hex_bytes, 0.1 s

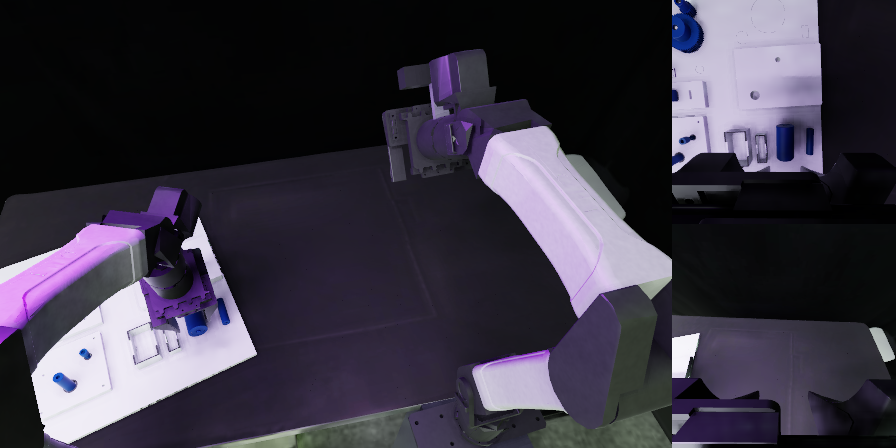R 130 497 517, -19 67 71, 97 1 25, 73. L -229 655 329, -11 96 24, 91 0 41, 46. Camera 719, 0 78 63, 100 0 0

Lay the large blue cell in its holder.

80080080080080080002D8397FF838800800800613
